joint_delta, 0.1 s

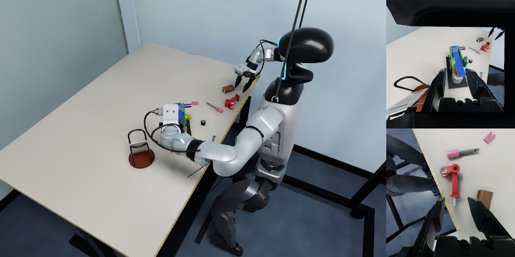R joints -4 -95 17 6 39 1 63, 225 -265 70, 17 49 -86, 94 -34 0, 44. L joints -39 92 -39 0 -73 3 -50, 303 180 185, 46 -78 -42, -86 -51 0, 39. Camera -94 711 843, 35 -59 -73, -86 -52 1

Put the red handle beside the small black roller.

R486521515509476507497499 L500500500500500500500501
